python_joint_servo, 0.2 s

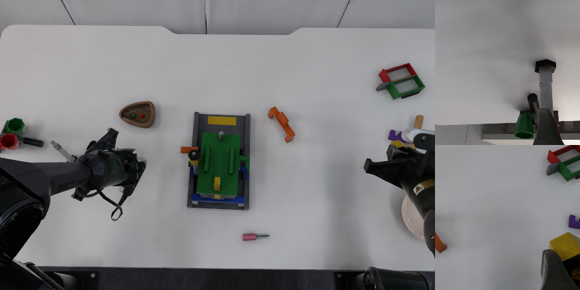R joints -8 41 -22 -7 22 8, 239 -350 234, 76 -12 -64, -17 -99 -2, 25. L joints -34 103 -38 58 51 31, 276 297 94, 32 57 -76, -91 40 -9, 36. Camera -1 1 858, 38 0 -92, -1 -100 0
right.servo_j([-0.137, 0.723, -0.391, -0.128, 0.391, 0.132])
right.gripper.move(0.025)
left.servo_j([-0.594, 1.803, -0.667, 1.011, 0.891, 0.540])
left.gripper.move(0.036)

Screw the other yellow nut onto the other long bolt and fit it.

right.servo_j([-0.137, 0.718, -0.397, -0.125, 0.384, 0.132])
right.gripper.move(0.000)
left.servo_j([-0.532, 1.900, -0.662, 1.159, 0.900, 0.506])
left.gripper.move(0.035)
